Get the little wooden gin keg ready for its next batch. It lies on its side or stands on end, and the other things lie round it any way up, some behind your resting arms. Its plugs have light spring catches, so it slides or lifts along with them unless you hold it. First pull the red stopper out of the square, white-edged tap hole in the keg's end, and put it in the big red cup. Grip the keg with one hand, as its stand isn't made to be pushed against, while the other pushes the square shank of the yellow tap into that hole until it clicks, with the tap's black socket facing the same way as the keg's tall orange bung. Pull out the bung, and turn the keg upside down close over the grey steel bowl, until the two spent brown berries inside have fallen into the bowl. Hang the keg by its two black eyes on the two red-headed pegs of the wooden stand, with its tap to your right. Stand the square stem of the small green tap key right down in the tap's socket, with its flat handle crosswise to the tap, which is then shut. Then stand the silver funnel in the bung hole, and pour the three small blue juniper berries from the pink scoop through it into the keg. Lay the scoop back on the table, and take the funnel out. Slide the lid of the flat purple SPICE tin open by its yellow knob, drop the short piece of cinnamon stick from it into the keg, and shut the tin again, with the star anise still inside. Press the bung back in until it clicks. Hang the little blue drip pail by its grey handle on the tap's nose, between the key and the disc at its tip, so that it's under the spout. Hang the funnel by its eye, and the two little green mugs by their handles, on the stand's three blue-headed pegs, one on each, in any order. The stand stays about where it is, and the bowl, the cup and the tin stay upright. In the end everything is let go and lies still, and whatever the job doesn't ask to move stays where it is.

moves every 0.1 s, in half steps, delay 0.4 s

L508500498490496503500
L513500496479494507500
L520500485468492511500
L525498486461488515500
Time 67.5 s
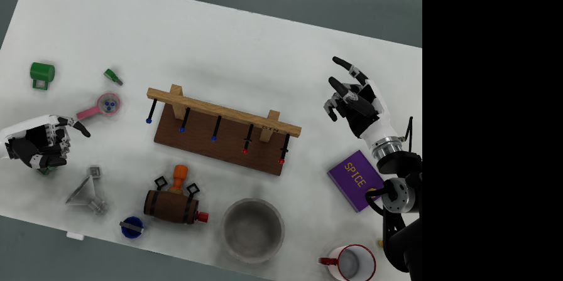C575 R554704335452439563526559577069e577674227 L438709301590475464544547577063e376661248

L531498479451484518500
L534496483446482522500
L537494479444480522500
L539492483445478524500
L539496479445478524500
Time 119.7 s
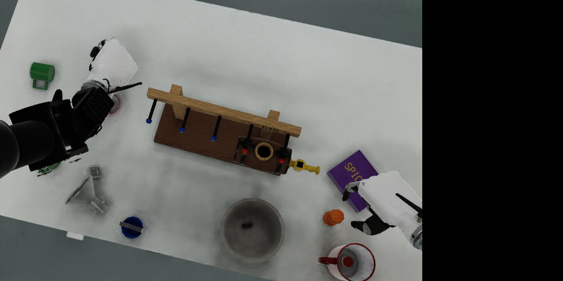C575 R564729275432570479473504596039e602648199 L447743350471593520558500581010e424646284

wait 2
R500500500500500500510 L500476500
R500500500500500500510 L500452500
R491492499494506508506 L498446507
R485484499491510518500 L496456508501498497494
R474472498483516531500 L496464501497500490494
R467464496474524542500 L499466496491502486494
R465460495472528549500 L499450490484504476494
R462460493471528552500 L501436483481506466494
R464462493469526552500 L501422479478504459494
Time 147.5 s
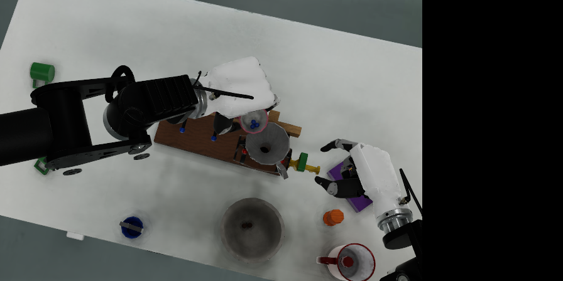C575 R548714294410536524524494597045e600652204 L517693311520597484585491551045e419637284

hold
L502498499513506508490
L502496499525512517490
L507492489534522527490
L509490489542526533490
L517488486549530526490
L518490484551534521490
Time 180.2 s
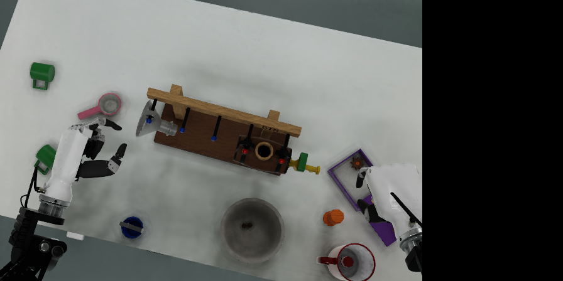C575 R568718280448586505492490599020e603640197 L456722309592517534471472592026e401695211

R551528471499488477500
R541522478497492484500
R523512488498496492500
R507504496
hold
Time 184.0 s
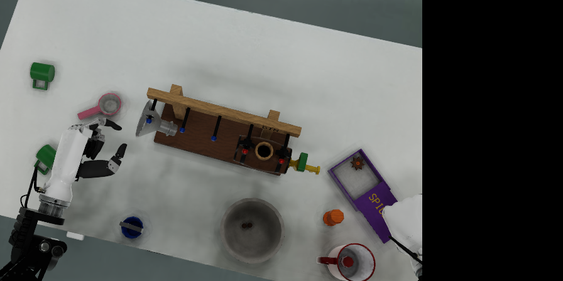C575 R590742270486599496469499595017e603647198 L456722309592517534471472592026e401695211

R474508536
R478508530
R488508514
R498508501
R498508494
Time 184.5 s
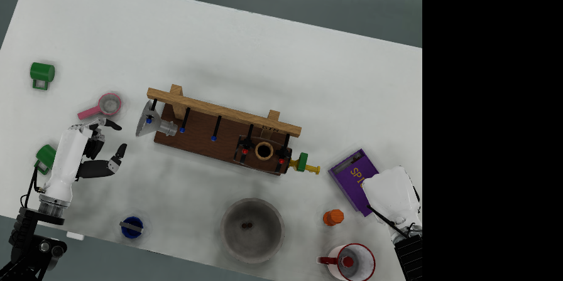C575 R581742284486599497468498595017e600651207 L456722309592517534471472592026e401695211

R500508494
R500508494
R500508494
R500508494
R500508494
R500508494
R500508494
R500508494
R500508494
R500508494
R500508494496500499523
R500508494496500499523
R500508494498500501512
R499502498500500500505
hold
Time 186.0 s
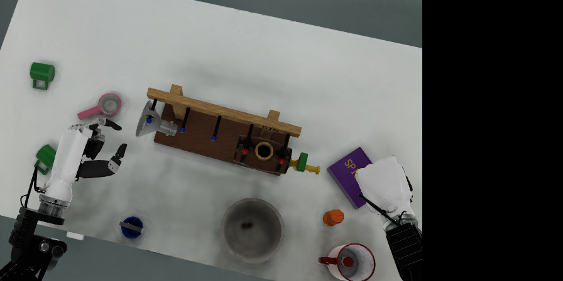C575 R579742287486599497469498595017e598653210 L456722309592517534471472592026e401695211

hold
hold
hold
hold
R503472501
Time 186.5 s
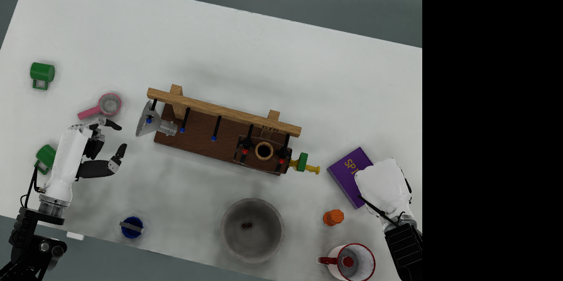C575 R579743286487599495469500595029e598652210 L456722309592517534471472592026e401695211

R507448502
R505438503499494504500
R497444497496484508500
R473452481492468515500
R448456469488456523500
R443468466490458520500
R446478469491464518500
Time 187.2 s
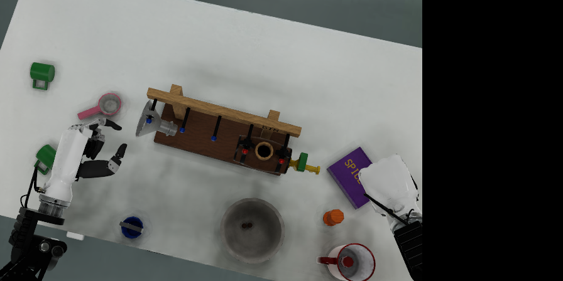C575 R578734286485599493464501593029e600647208 L456722309592517534471472592026e401695211

R457486476492472513500
R470488485497478509500
R484492495499488504500
R498498501
hold
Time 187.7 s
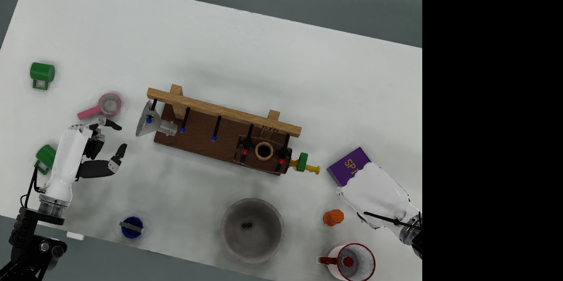C575 R565727277474593475433501575029e602641205 L456722309592517534471472592026e401695211

hold
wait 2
R494520494499502503513
R487540487499502503513
R486546483498500501507
R487540487
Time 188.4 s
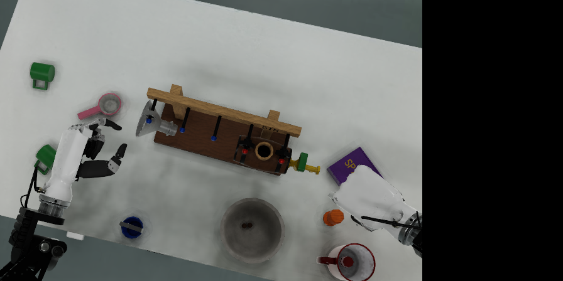C575 R562726276473592472428500569029e601641206 L456722309592517534471472592026e401695211

R494522494
R499508496
hold
hold
hold
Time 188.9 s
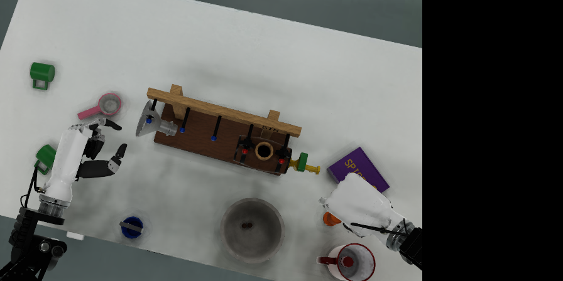C575 R559734274472592472428499570039e601645207 L456722309592517534471472592026e401695211

R500500500500500500460
R500500500500500500460
R500500500500500500480
R500500500500500500480
R500500500500500500480
hold
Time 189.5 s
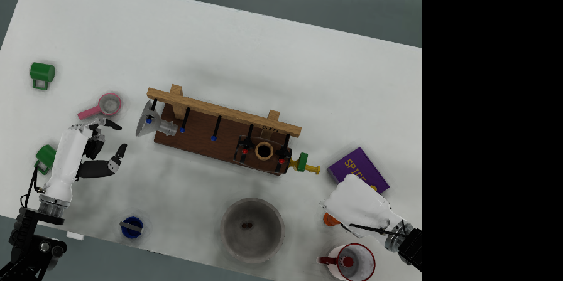C575 R559734273472592472428499570025e601645207 L456722309592517534471472592026e400694211

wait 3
R500478500 L485506499499508511524
R500454500 L470512497499516521524
R496436506 L449514500499524534512
R489430510 L442516498499532542500
R471414522502502499490 L435514500500534551500
R460400532 L431518501499534555500
R447394543507502502490 L432514503500532557500
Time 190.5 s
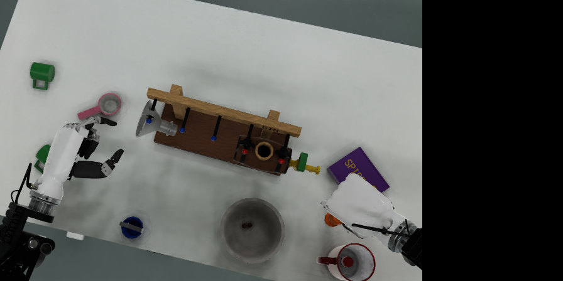C575 R559729273472592471428500570025e601642206 L453724309593527526482471594046e395691213

R440396547507502502490 L432514503500532557500
R435408546 L434512503497532556500
R431416548 L434512505497530556500
R431430548503498501490 L439510505498528551500
R433440551505500503490 L443506506498526547500
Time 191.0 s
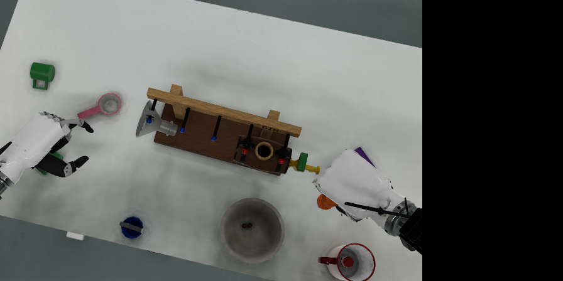C575 R550706280471592473430499572025e601634206 L437729308574567499524475594046e379677222

R431466552504500499490 L450504508498522539500
R429484555 L458502507498520532500e493462536
R444516541499500498490 L469502508499514523500e495468529
R461540529501502496490 L473494513502510518500
R481546513 L484496509501506510500
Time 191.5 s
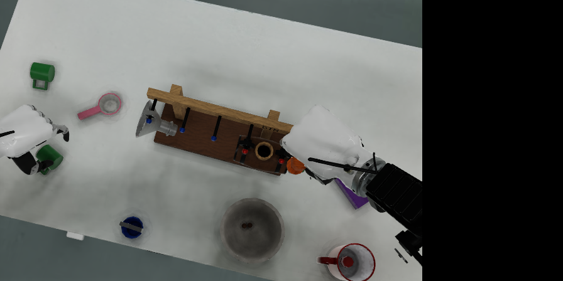C575 R534689293470592476431497573025e596630218 L422734306534592480554498584046e372663232

R490540501 L496496506
R500522500
R499508498
hold
hold
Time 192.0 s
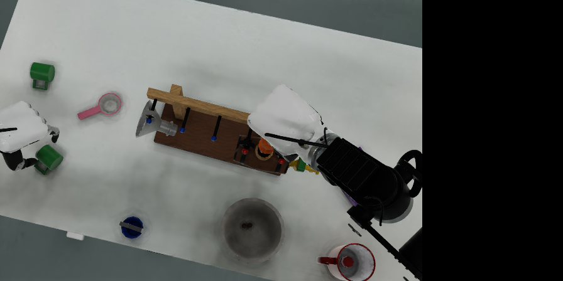C575 R524695301473593477432498573025e589634229 L416735307517596476562509578046e371658238

hold
R498502501497496503490
R499506503495492504490
R501514502
R498520501
R499524498
R500522500
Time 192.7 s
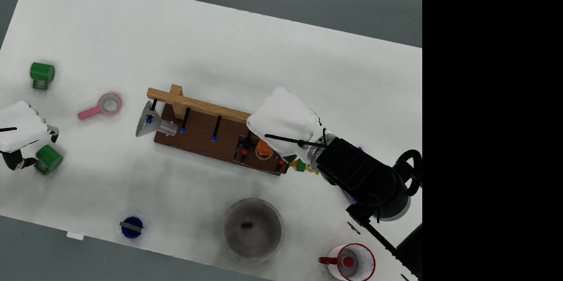C575 R524697301472593475431498572025e588635230 L416735307516596476562509578046e371658238

R501528497
R501528497
R500516500
R500506500
R501506497
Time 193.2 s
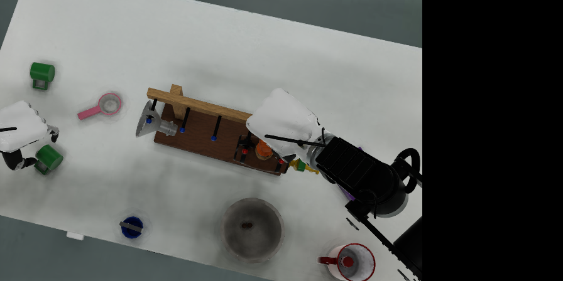C575 R524701302472592474430498571025e588637231 L416735307516596476562509578046e371658238

R501506497
R501506497
R501506497
R501506497
R501506497
R501506497
R501506497
R501506497
R501506497
R501506497
R501508496504498499490
R500512494510496497490
R500514494511496494490
R499518492511496494490
R499516492505496496490
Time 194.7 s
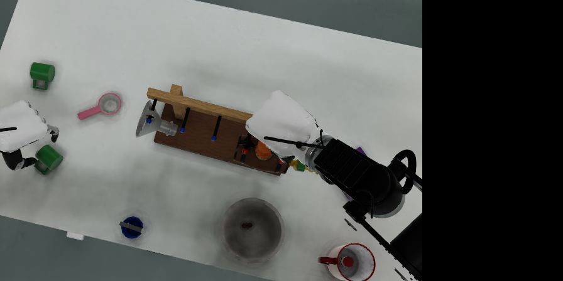C575 R524703302472592474430498571025e587638231 L416735307516596476562509578046e371658238

R499516492
R499516492
R499516492
R499516492
R499516492
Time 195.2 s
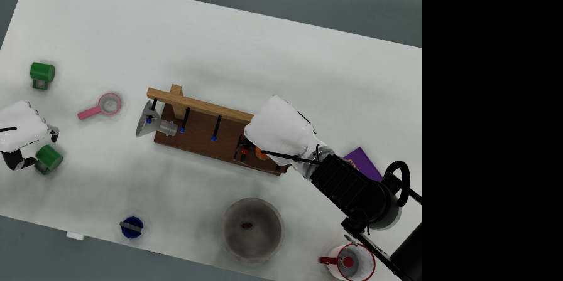C575 R524703302475596484428493569025e589639229 L416735307516596476562509578046e371658238

R499516492
R499516492
R499516492
R499516492
R499516492
R499516492
R499516492
R501508496497500499523
R500500500500500500523
R500500500500500500512
hold
R505476503
R511454507
R506448504498498501500
R500454500495498504500
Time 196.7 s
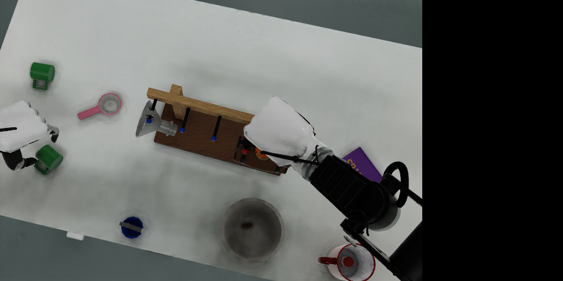C575 R524704302476596484428493569036e589639229 L416735307516596476562509578047e371658238

R469472483489498512500
R444488470483498518500
R414512455475496525500
R400528446469496529500
R395548442469496529500
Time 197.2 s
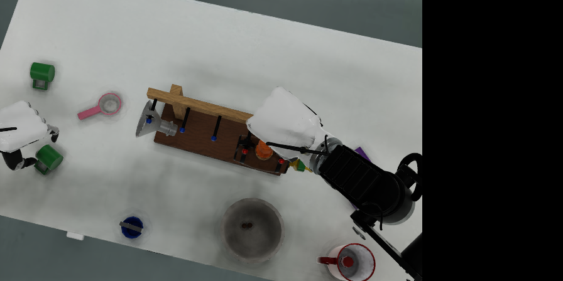C575 R523694301473595481428493569036e589635229 L416735307516596476562509578047e371658238

R396558446469496529500
R404566451471498526500
R412570457475500521500
R419582457476502518500
R419590459474502517500
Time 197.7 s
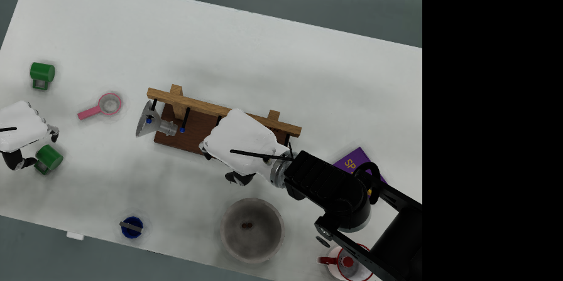C575 R501700290453579460428492569036e584643234 L416735307516596476562509578047e371658238

R429594464477502514500
R435590469481502513500
R450578474484504509500
R460566479487502506500
R470552487493502504500
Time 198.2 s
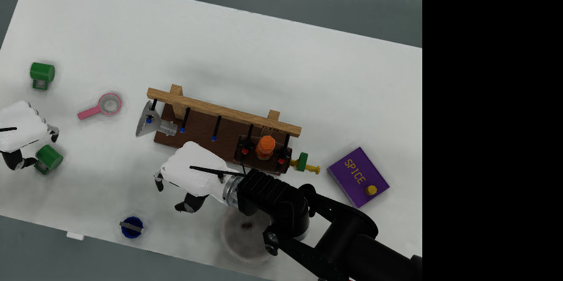C575 R480721280440560447431496572036e572661238 L416735307516596476562509578047e371658238

R477542488494502502500
R487522492
R495506497
hold
hold
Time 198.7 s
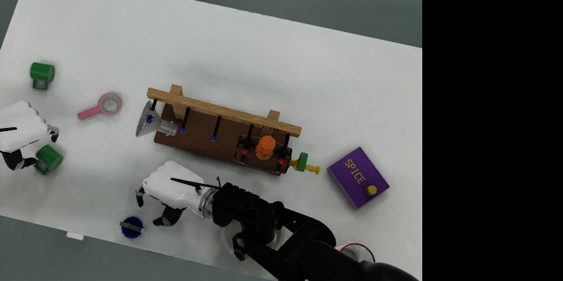C575 R469738276435551443434500575036e561673237 L416735307516596476562509578047e371658238

hold
hold
hold
hold
R485510486501500502518
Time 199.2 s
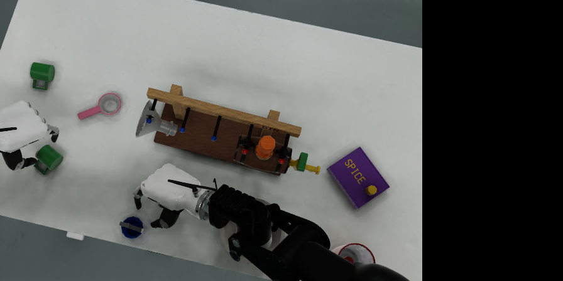C575 R469740275435550443434501575036e559675237 L416735307516596476562509578047e371658238

R470522472501498502518
R467526469498498501509
R471522476
R485512486
R496504495
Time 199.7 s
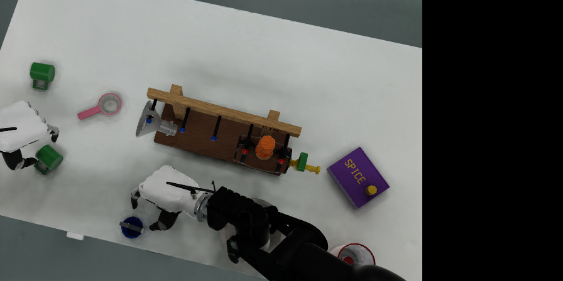C575 R466741273435549443434499575047e558675237 L416735307516596476562509578047e371658238

hold
hold
R503500501502500499460
R501500502502500499460
R502502499500500500466
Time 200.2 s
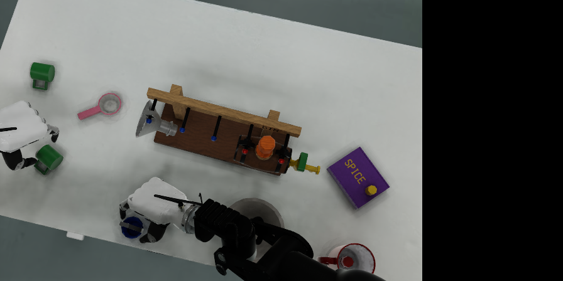C575 R462745269435549442433500574051e555678236 L416735307516596476562509578047e371658238

R502500499500500500466
R500500500500500500466
hold
hold
hold
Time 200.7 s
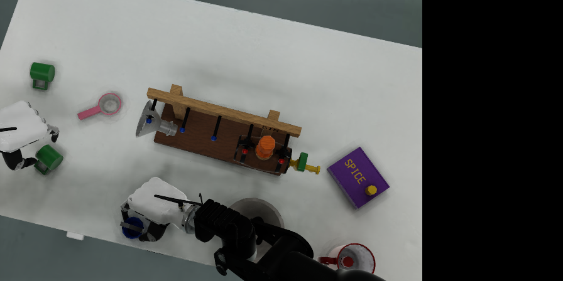C575 R462745269435549442433499575038e555678236 L416735307516596476562509578047e371658238

hold
R500476500
R500452500
R515438506501508502490
R532440507498514501490
R570442509494528502490
R597440513493538504490
R624452512492544502490
R634458511494546500490
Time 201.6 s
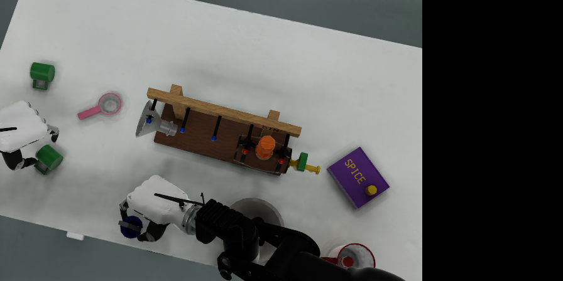C575 R463736269433548444436500577038e561675235 L416735307516596476562509578047e371658238

R642470510493548498490
R643480512495546497490
R640492511495544497490
R637498512497544497490
R633506514498542494490
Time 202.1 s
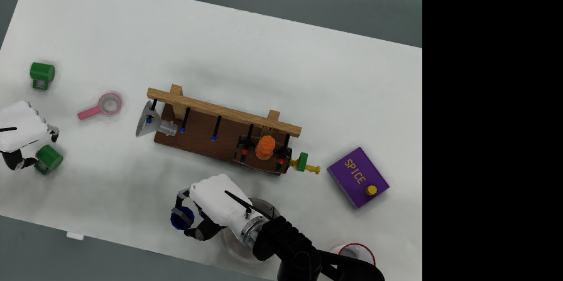C575 R491722272416545469467504594038e584668224 L416735307516596476562509578047e371658238

R628510513498540494490
R616514515499536496490
R606518516499534496490
R602524523501536497490
R602528528503538497490
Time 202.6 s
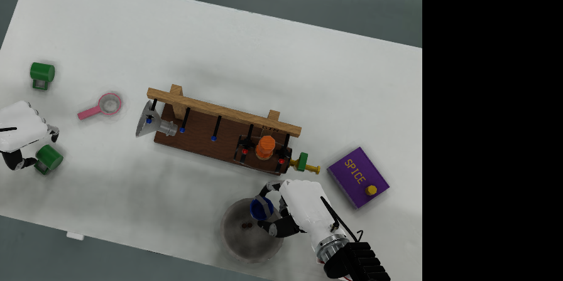C575 R525721276412546503506506600038e598659206 L416735307516596476562509578047e371658238

R583534536506538498490
R568540547508540499490
R521536550507530502490
R483528550508522504490
R459510536506510504490e468556517
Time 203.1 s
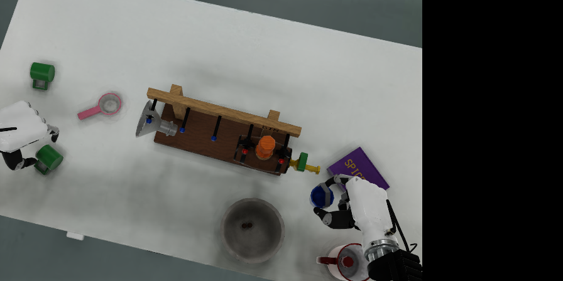C575 R552727282419549532539504592038e600658199 L416735307516596476562509578047e371658238

R452500520e474542504
R472504503
R487500500
hold
hold
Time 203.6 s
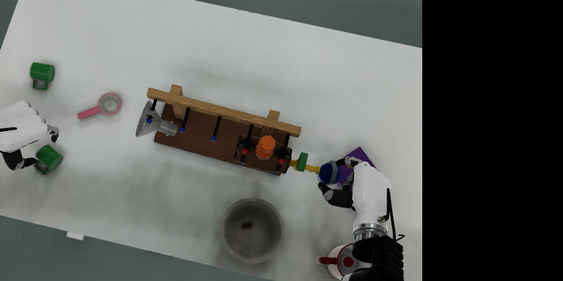C575 R555733293428546551558499582038e594669204 L416735307516596476562509578047e371658238

R494496500505490496490
R490492501510482492490
R488498502506490494490
R482500504e487524492
R473498507e481530494
R470504504
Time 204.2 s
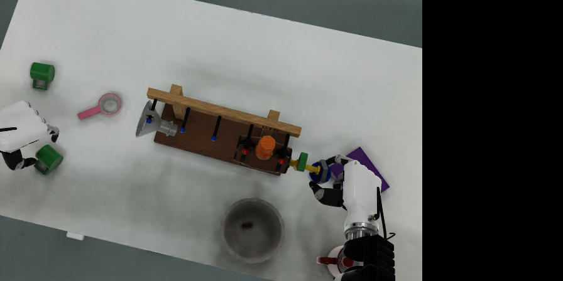C575 R551732294425545549553496585038e592672204 L416735307516596476562509578047e371658238

R480508502
R492514502
R498510501e490518489
Re492514488
hold
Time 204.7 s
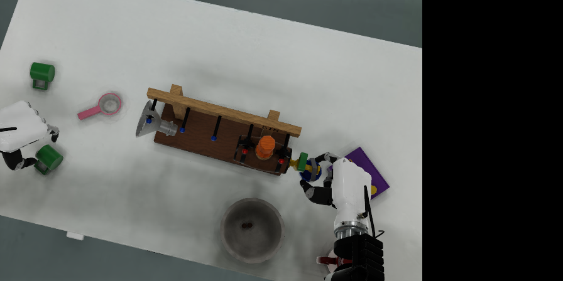C575 R546733295425546548551494586038e590676203 L416735307516596476562509578047e371658238

hold
hold
hold
hold
hold
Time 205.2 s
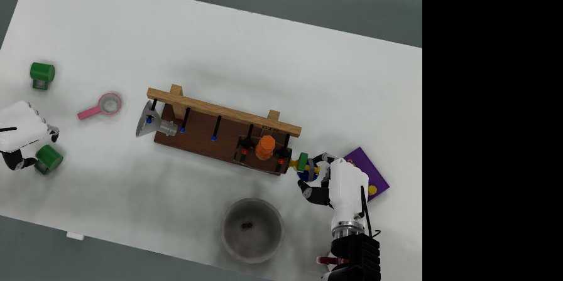C575 R546734295425546548551494586038e588678202 L416735307516596476562509578047e371658238

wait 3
L503522495
L505542490
L508546487
L509540489
L506524492e504504507
L503510495e501494508
L496494508
L497498503
hold
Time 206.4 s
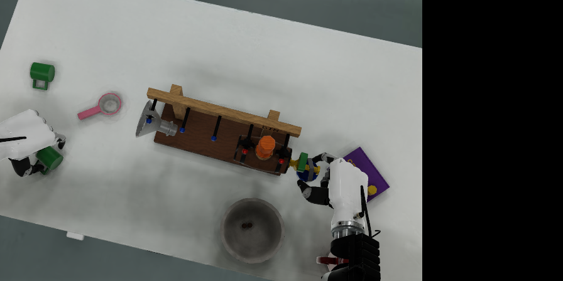C575 R546734295425546548551494586038e588678202 L417743305516596476562509578047e372662238

hold
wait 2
L500500500499502498460
L500500500499502498460
L501500502500500500470
L502500499500500500470
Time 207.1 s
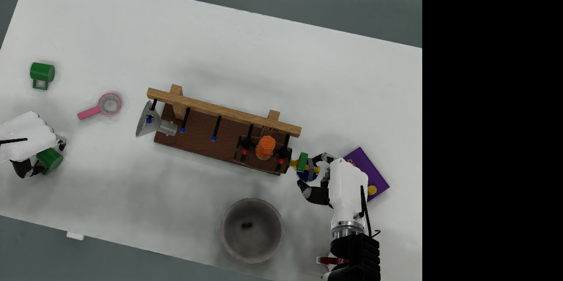C575 R546734295425546548551494586038e588678202 L417744305516596476562509578047e372661238

L502500499500500500470
hold
hold
hold
hold
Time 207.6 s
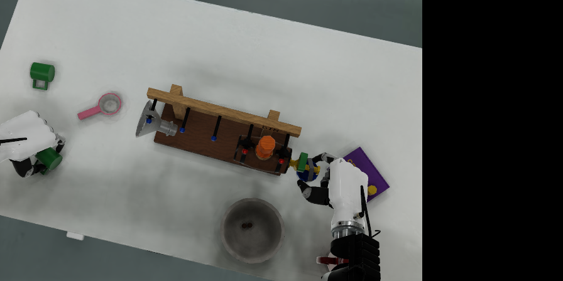C575 R546734295425546548551494586038e588678202 L417744305517596476563508578034e372661239

R500500500500500500529 L499476498
R500500500500500500529 L499452498
R500500500500500500518 L503430501492496496490
R500500500500500500506e492512488 L508422498482492491490
R518490490e503504472 L519402500472486478490
R532484477 L528388501460478467490
R546478474 L527394506458476463490
R544474473 L529404505460474461490e501478515
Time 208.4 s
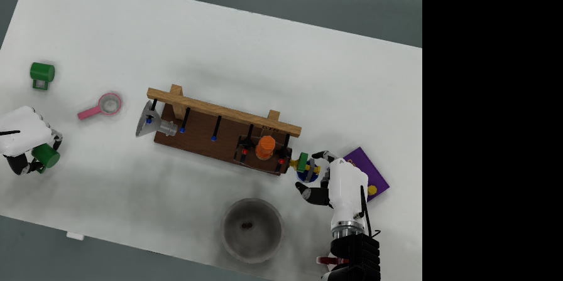C575 R546734295425546548551494586055e588678201 L419733304521594472561510579034e370655238

R540470474 L530418501459472459490e501488510
R537466473 L527428504459472459490
R532470477e516478465 L527444500457470459490
R526476483e509484470 L528454497455470460490
R515490489 L527468491453470460490
